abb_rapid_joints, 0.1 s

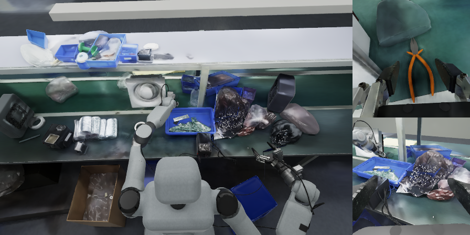R joints -125 55 122 118 65 -33 -57, 294 -464 320, 90 34 -27, 35 -94 0, 100. L joints 157 92 -100 -26 -121 35 -20, 847 23 24, 61 -8 -79, -15 -99 -2, 55. Camera -163 -5 1275, 57 0 -82, -2 -100 -2
T_ROB_R: MoveAbsJ [-124.6,55.4,121.6,118.2,64.8,-33.1,-57.4], vmax, fine, tool0;
T_ROB_R: g_MoveTo 100.4;
T_ROB_L: MoveAbsJ [156.8,91.5,-100.3,-25.6,-121.1,34.6,-20.4], vmax, fine, tool0;
T_ROB_L: g_MoveTo 54.8;

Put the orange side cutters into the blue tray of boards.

T_ROB_L: MoveAbsJ [158.8,91.6,-105.0,-24.7,-116.8,34.9,-20.3], vmax, fine, tool0;
T_ROB_L: g_MoveTo 55.8;
